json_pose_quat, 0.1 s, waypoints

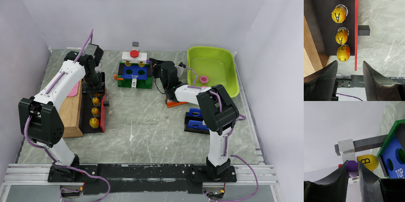R 507 -33 180, 96 20 -22, -22 0 -98, 16. L 303 217 165, 19 2 -98, 8 -100 0, 44. Camera -178 0 946, 51 -3 -86, -1 -100 4
{"right": {"position": [0.507, -0.033, 0.180], "rotation": [0.494, -0.593, 0.506, -0.383], "gripper": 0.016}, "left": {"position": [0.303, 0.217, 0.165], "rotation": [0.006, -0.995, -0.038, -0.097], "gripper": 0.044}}

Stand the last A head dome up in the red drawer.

{"right": {"rotation": [0.495, -0.591, 0.507, -0.386], "gripper": 0.013}, "left": {"position": [0.303, 0.217, 0.166], "rotation": [0.004, -0.995, -0.040, -0.094]}}
